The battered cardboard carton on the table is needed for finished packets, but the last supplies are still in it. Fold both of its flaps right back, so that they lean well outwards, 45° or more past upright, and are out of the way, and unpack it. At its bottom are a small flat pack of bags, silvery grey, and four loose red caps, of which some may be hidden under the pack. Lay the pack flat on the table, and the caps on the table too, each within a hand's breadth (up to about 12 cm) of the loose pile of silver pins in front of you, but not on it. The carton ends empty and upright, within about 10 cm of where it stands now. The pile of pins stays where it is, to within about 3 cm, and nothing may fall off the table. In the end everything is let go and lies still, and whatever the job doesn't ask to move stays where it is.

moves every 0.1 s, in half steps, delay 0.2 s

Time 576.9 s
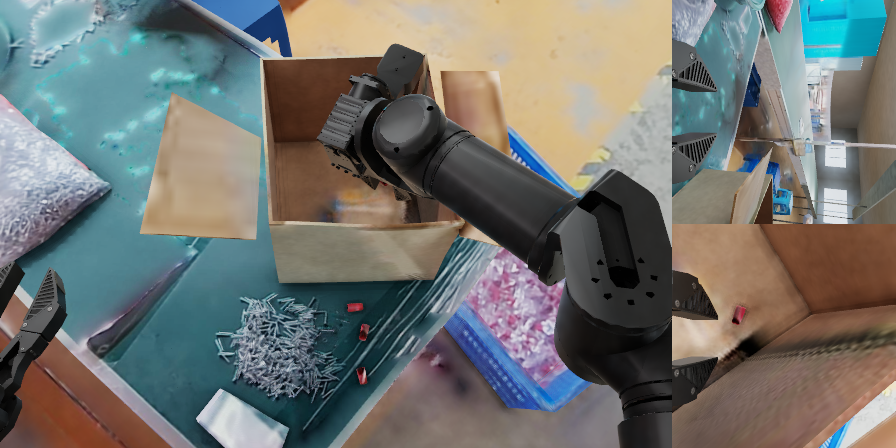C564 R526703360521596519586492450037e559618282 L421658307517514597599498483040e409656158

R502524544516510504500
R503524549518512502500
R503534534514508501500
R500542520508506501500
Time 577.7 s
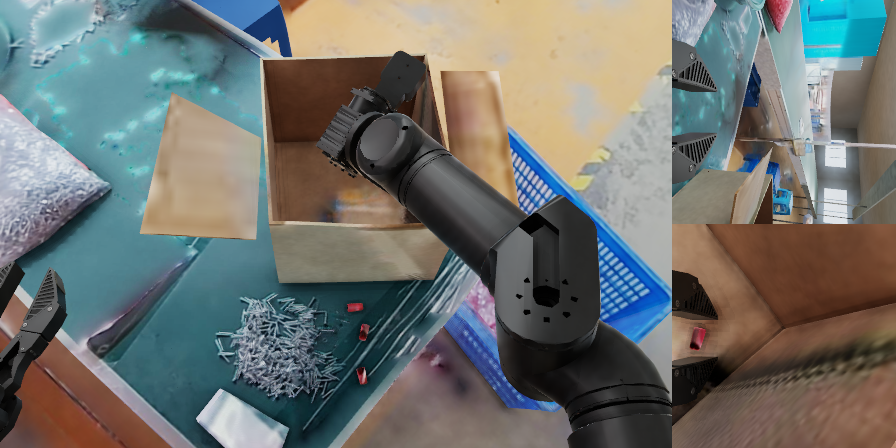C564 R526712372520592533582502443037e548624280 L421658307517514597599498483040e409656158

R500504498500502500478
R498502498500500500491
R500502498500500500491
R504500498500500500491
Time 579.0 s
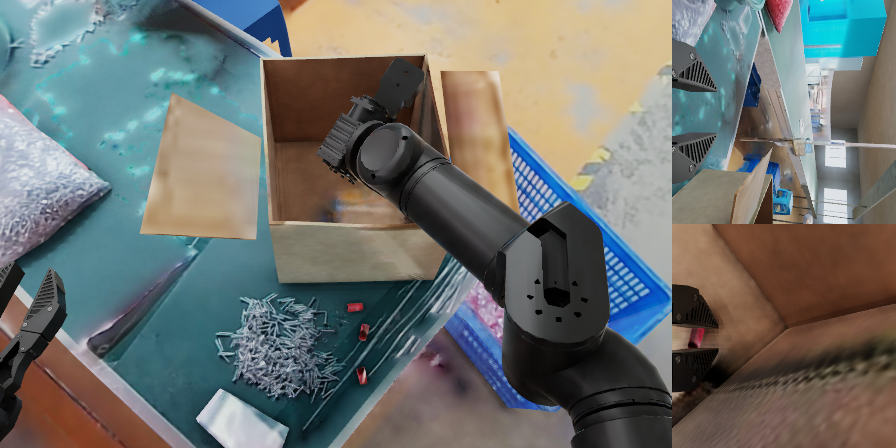C564 R526714372520592533582503443020e550626280 L421658307517514597599498483040e409656158

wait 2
R500472500
R498444500
R491406491500494502490
R484386474500488504490
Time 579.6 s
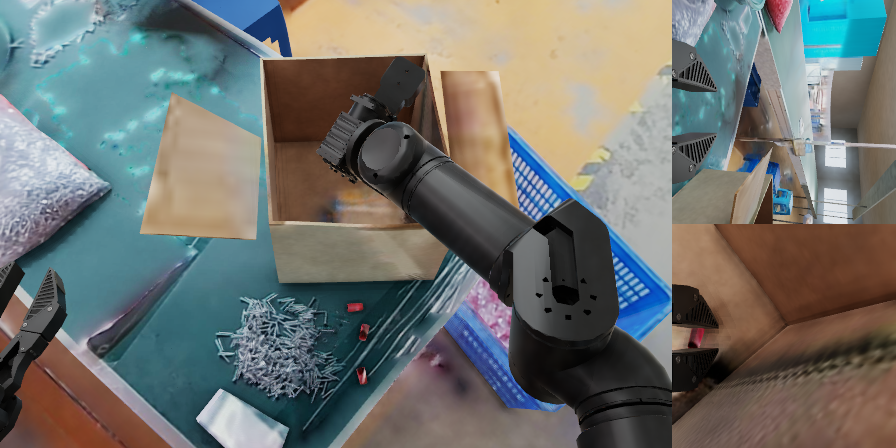C564 R526711371521592532582502443020e553624280 L421658307517514597599498483040e409656158

R480374458502484504490
R478374443504482504490e593458495
R473380431503480506490e588462489
R475384425503480508490
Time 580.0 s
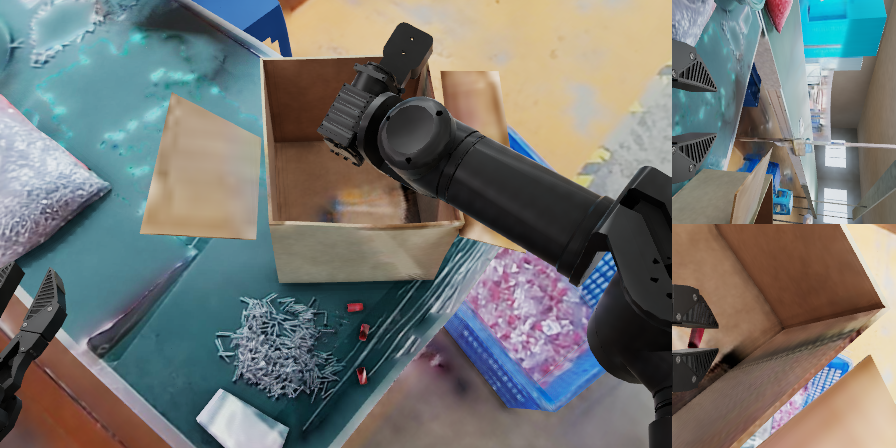C564 R524690364517593533586502449020e569615282 L421658307517514597599498483040e409656158

R480388418505480507490
R481392412507482507490
R482406400507480507490
R482414394508480505490e557450474
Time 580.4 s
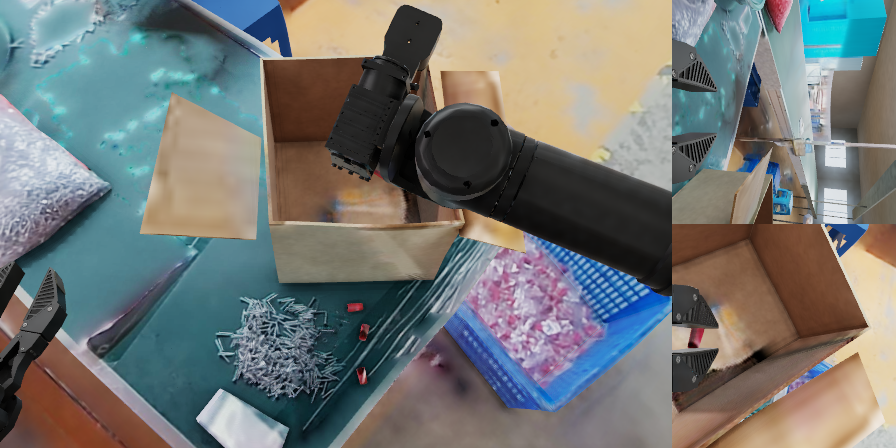C564 R520670350510593536591506459020e583608279 L421658307517514597599498483040e409656158

R486458382506480503490e549460475
R488492376504480498490
R495556389499484494490
R497594409499486494490
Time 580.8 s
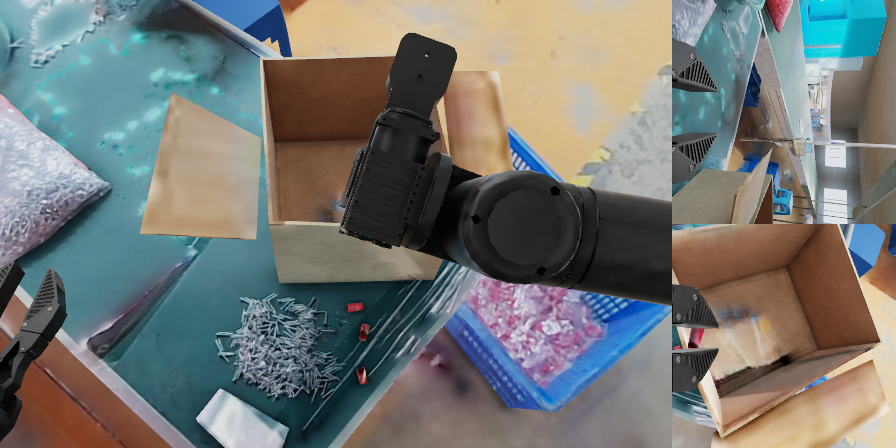C564 R516655325501591541596511473020e595602274 L421658307517514597599498483040e409656158

R502628424495490491490
R502634436493492493490e491536505
R502640444493492493490e485536507
R507638450495494491490
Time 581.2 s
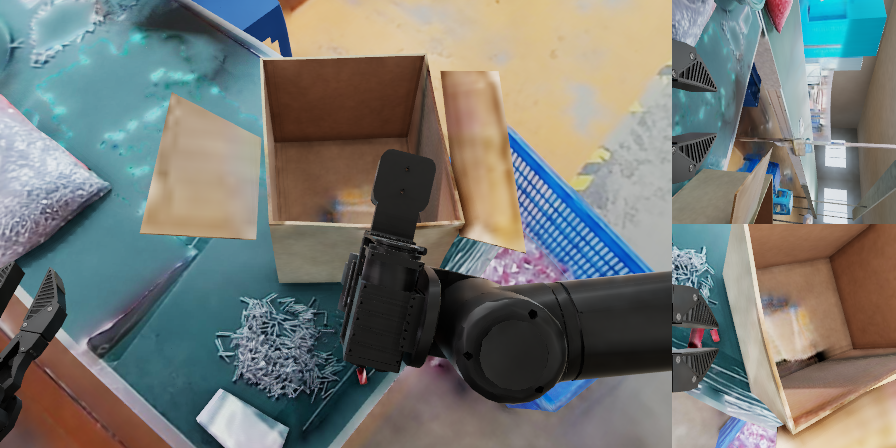C564 R516673309501591541598507481020e597608273 L421658307517514597599498483040e409656158

R504636458494496495490
R505632468496496498490
R506606480
R506584484e480526504
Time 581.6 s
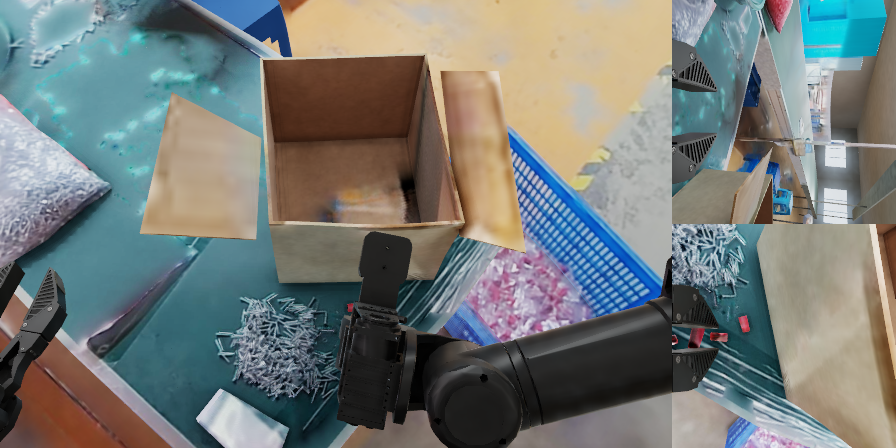C564 R517699301503592539599504484020e594617274 L421658307517514597599498483040e409656158

R501552494e479508508
R502534498
R500514502
R498506502
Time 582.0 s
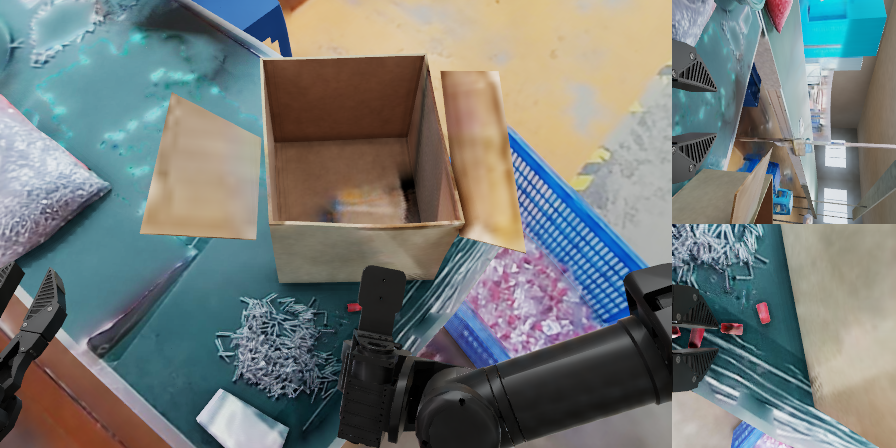C564 R518713299503592538599503484020e591623274 L421658307517514597599498483040e409656158

hold
hold
hold
hold
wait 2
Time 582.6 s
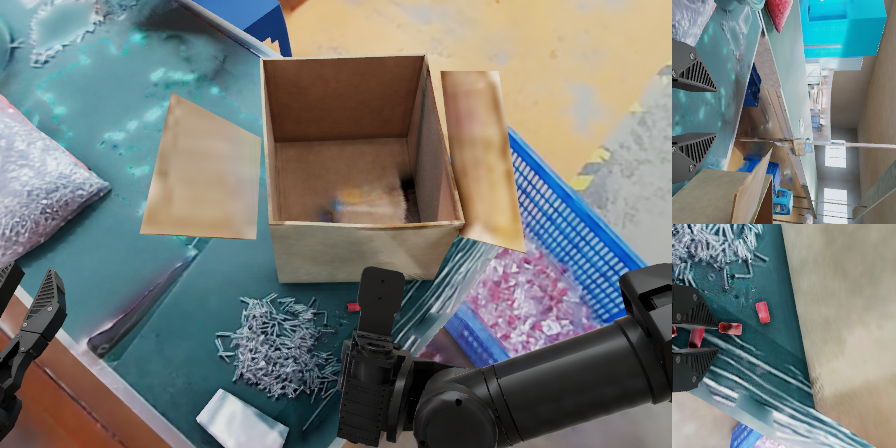C564 R518714299503592538599503484020e591623274 L421658307517514597599498483040e409656158

hold
R500500500500500498514
R500498500500500498513
R502478498500500500511
R504456500500500500505
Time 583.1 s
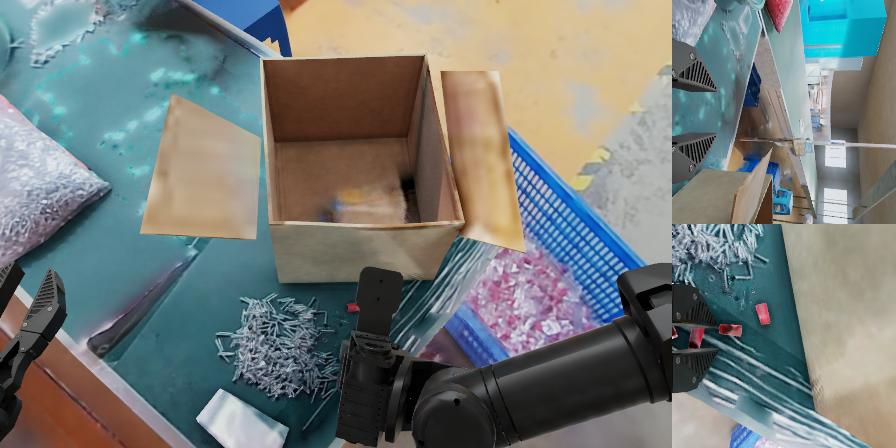C564 R517714299503592538599503485024e591622274 L421658307517514597599498483040e409656158

R518432498500502500512e522446500
R535418493500502498511e535434493
R561414488502504496523
R578418480502504496518
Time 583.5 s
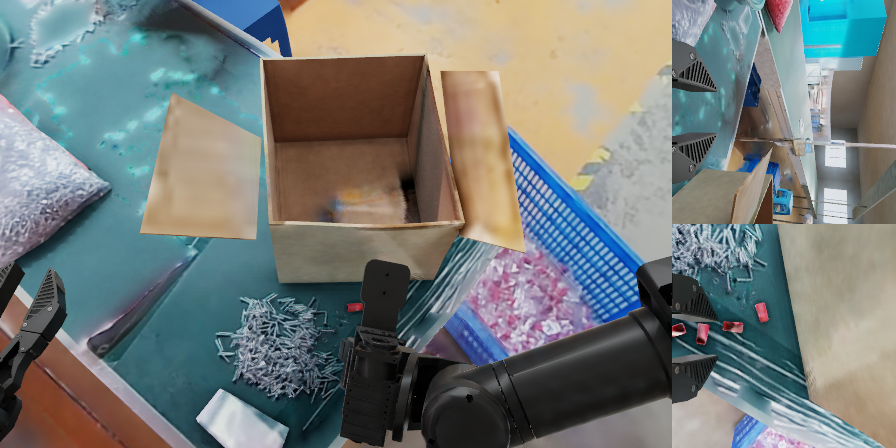C564 R519706298504593537599502484036e594617273 L421658307517514597599498483040e409656158

R575436477500504496517
R566450480500504496509e552450461
R550464485500504496505e535454471
R539470490
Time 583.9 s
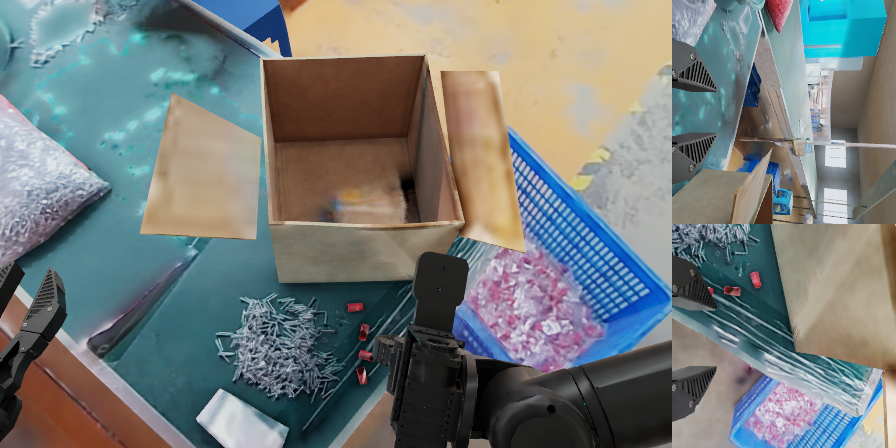C564 R533692294508593537598499482056e606607267 L421658307517514597599498483040e409656158

R523482494
R510494497
Re496494504
hold
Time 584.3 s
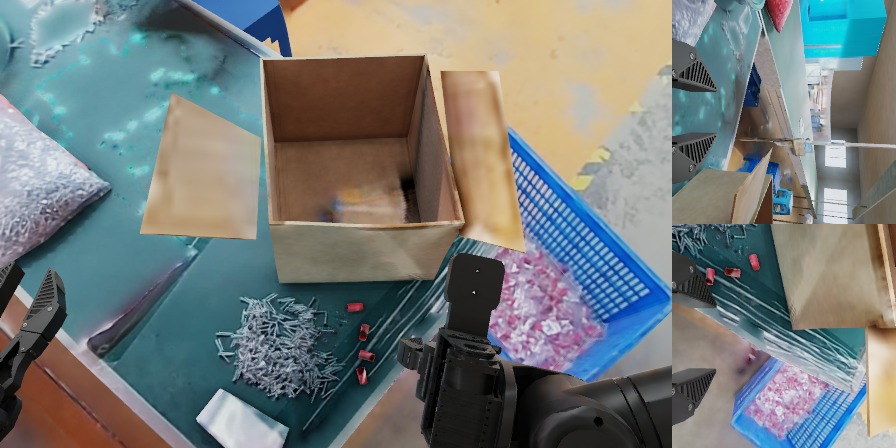C564 R539687292509592537598498480059e611602262 L421658307517514597599498483040e409656158

hold
hold
hold
hold
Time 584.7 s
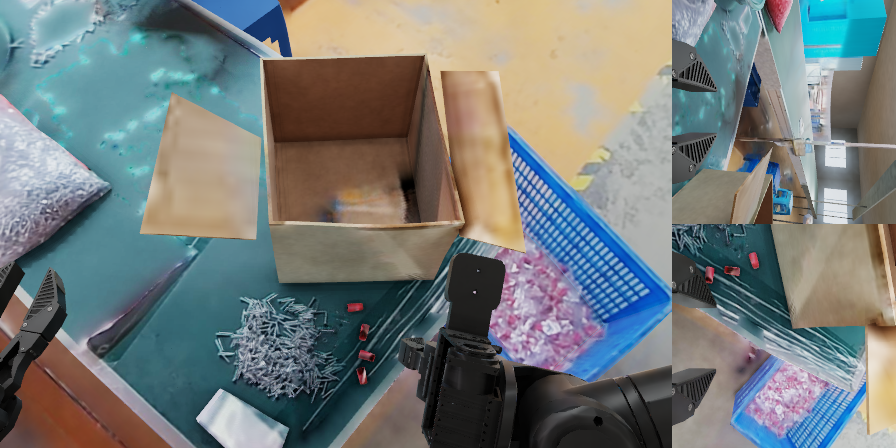C564 R540687292510592537598498480059e611601262 L421658307517514597599498483040e409656158

hold
hold
hold
hold
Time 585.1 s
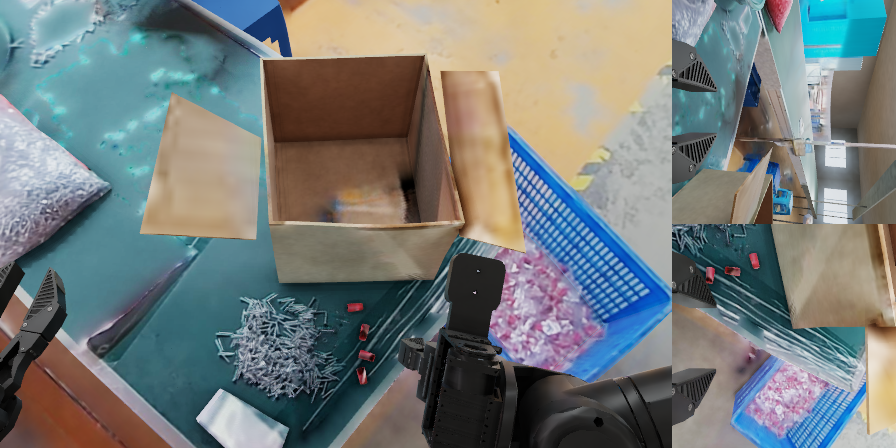C564 R540687292510592537598498480059e611601262 L421658307517514597599498483040e409656158

hold
hold
hold
hold
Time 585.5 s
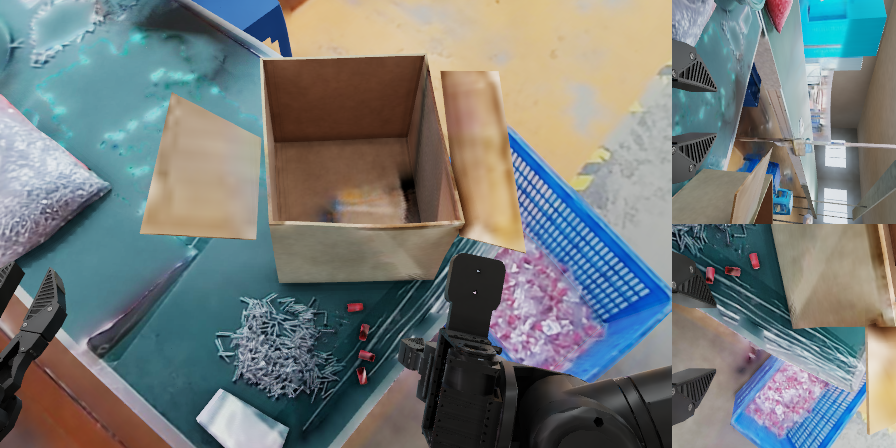C564 R540687292510592537598498480059e611601262 L421658307517514597599498483040e409656158

hold
hold
hold
hold
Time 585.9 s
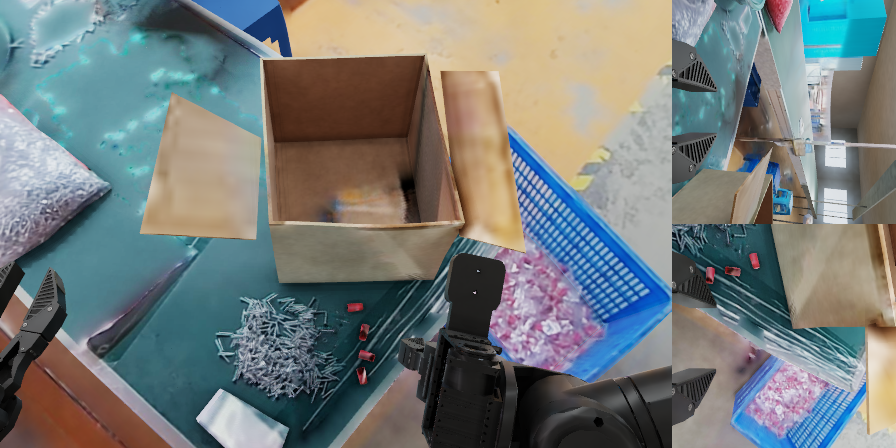C564 R540687292510592537598498480059e611601262 L421658307517514597599498483040e409656158

done
